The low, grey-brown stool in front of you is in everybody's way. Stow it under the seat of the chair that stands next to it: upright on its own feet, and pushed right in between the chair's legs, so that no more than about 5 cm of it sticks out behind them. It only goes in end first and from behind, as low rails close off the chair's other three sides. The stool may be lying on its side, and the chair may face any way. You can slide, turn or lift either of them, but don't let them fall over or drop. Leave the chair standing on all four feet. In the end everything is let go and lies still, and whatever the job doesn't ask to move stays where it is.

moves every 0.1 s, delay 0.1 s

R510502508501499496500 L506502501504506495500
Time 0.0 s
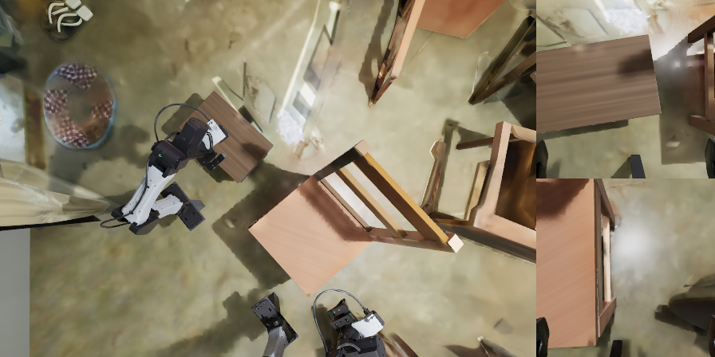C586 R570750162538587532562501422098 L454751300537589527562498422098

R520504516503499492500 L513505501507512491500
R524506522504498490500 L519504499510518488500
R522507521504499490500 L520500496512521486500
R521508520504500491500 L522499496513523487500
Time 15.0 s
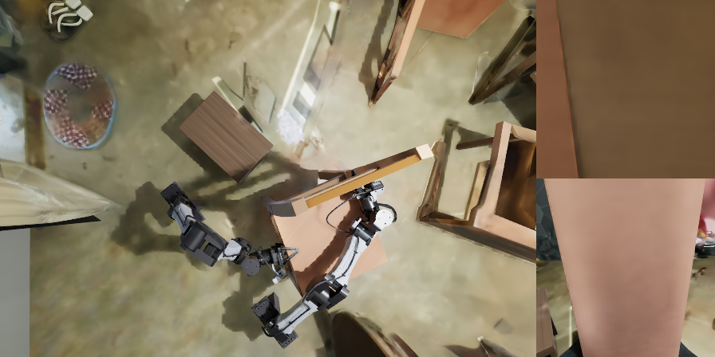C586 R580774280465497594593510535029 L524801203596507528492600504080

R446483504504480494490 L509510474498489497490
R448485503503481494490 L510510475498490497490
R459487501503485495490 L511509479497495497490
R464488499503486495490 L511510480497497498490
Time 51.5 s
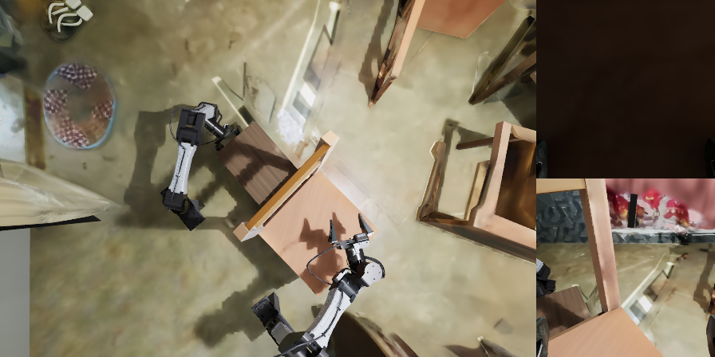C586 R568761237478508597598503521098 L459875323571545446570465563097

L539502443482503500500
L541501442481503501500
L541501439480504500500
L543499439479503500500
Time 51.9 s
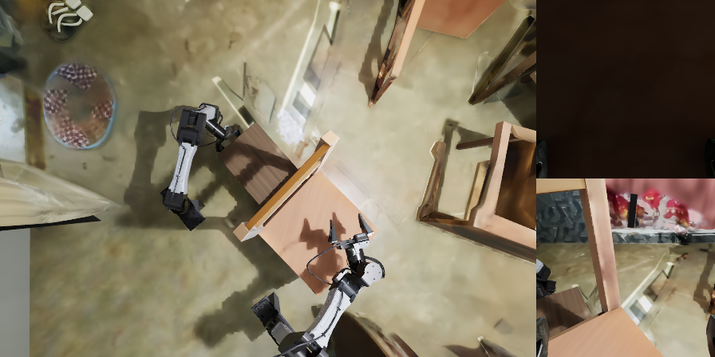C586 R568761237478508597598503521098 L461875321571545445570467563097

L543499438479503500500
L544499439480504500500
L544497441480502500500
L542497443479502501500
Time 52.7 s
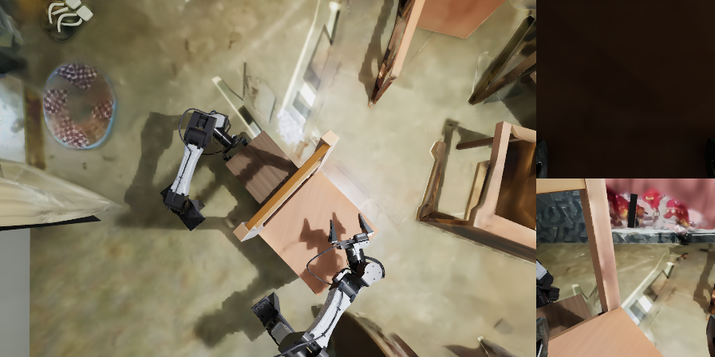C586 R568761237478508597598503521098 L467876311570541441571473565098

L547491440481502499500
L554491434480503498500
L549488441480503500500
L546488447481502498500
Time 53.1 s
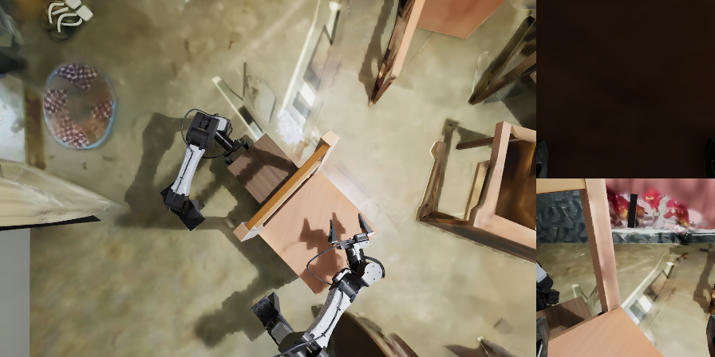C586 R568761237478508597598503521098 L469878306570539441570474566098

L548484445482502498500
L540485451487501496500
L532487457490500497500
L531485462493501497500
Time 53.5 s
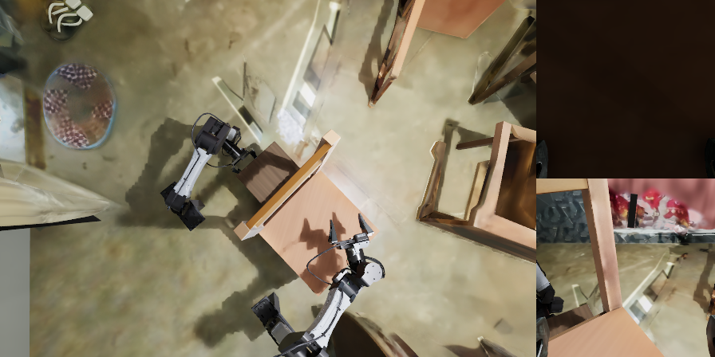C586 R568761237478508597598503521098 L479877294572531438569476568097

L532484460492503498500
L535482458493505497500
L543481450496508495500
L500500500500500500500
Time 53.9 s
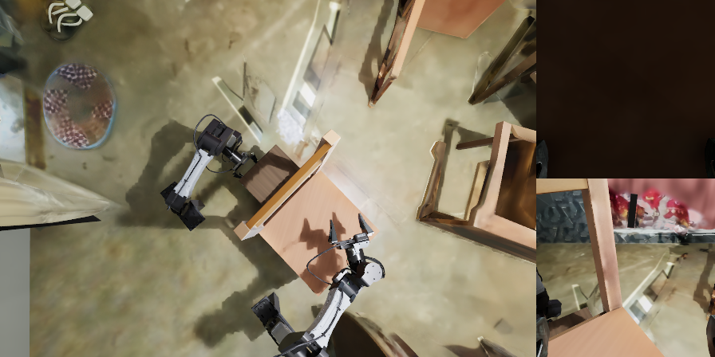C586 R568761237478508597598503521098 L476878291574530439567481572097

L500500500500500500500
L503493499496501502500
L500493505497499501500
L503497512502498499500
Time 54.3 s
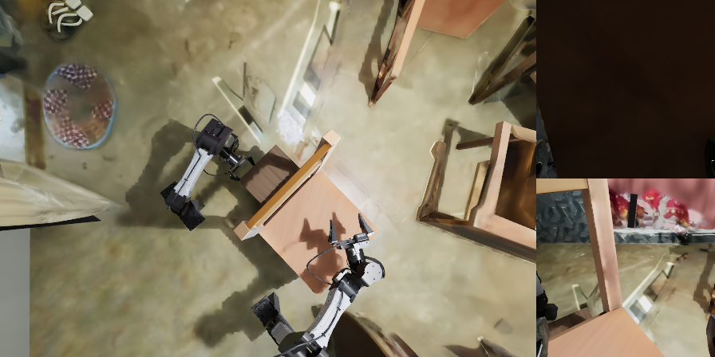C586 R568761237478508597598503521098 L476879287572529437568484571097

L503497512503498499500
L503497512502498499500
L502496511
L502496510
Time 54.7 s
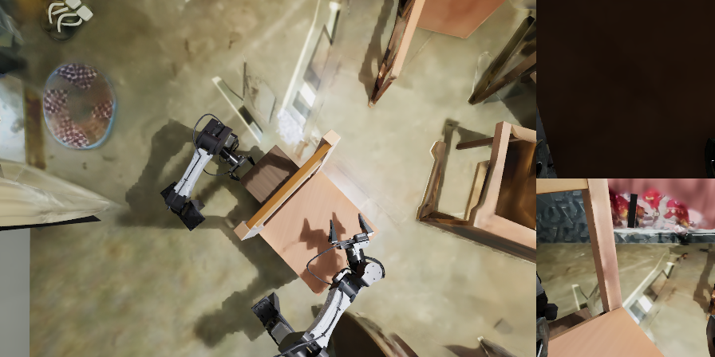C586 R568761237478508597598503521098 L476879288573530438568482572097

L503496509
L503496506
L503496505
L503497504
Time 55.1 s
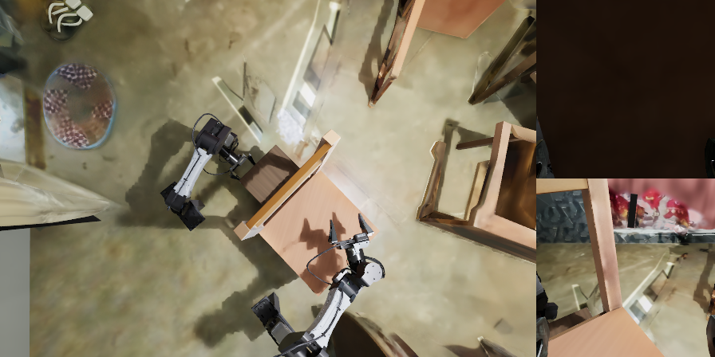C586 R568761237478508597598503521098 L476879289573530439567483572097

L502497504
L502497503
L501498502
hold
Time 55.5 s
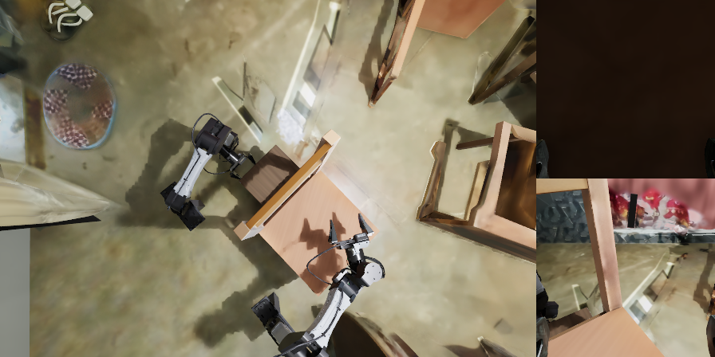C586 R568761237478508597598503521098 L476878290574530439567482572097

hold
hold
L509499508502501500500
L517498516504502501500
L522498519505502501500
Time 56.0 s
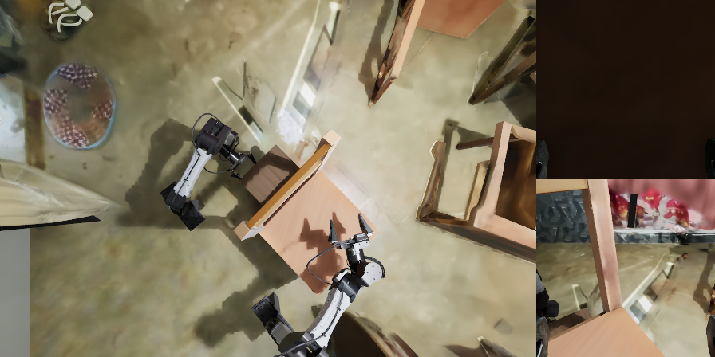C586 R568761237478508597598503521098 L478878294574531440566480572097

L516498511503502502500
L513500506502502503500
L511503506502502503500
L511503507503502503500
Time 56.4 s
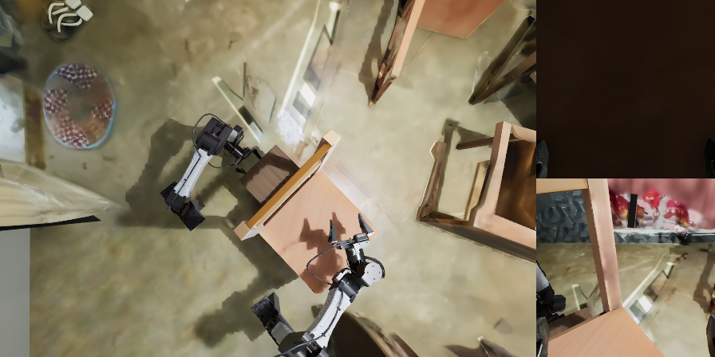C586 R568761237478508597598503521098 L483876298574532441567479571097

L511503506504503502500
L509504503503503503500
L508504503503503502500
L507504502502502503500
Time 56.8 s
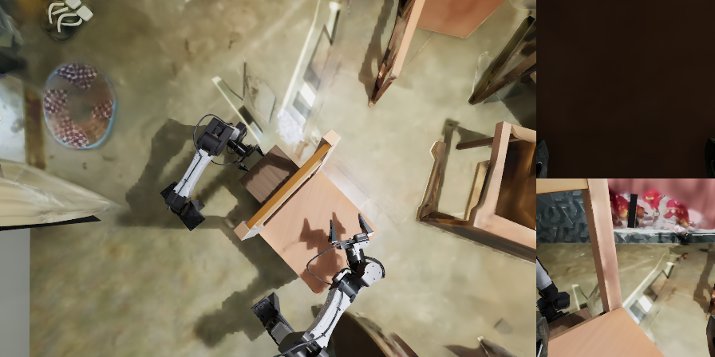C586 R568761237478508597598503521098 L486876301573534441567476570097

L506504502502502503500
L506504500502502503500
L505504499502503502500
L503505498502503502500
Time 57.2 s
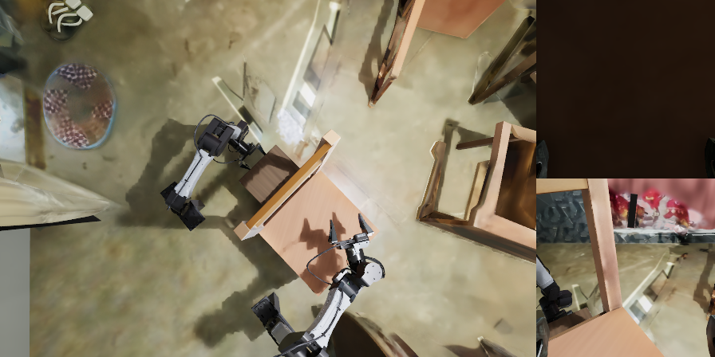C586 R568761237478508597598503521098 L488876303573535441568477570097

L502505497502502502500
L500506495501502502500
L499506494501502502500
L500506494501502502500
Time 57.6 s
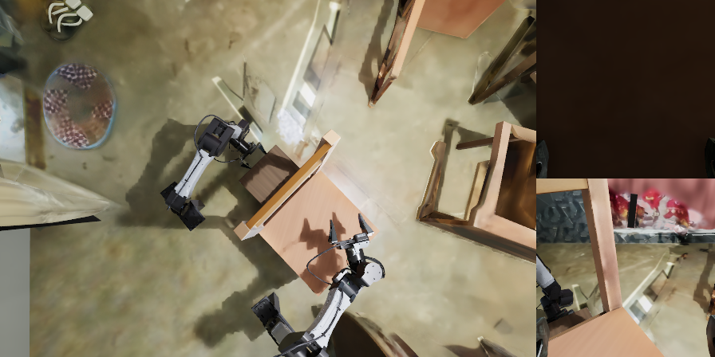C586 R568761237478508597598503521098 L488875303572536441568477569097

L499505495
L499504496
L498504497
L498503498
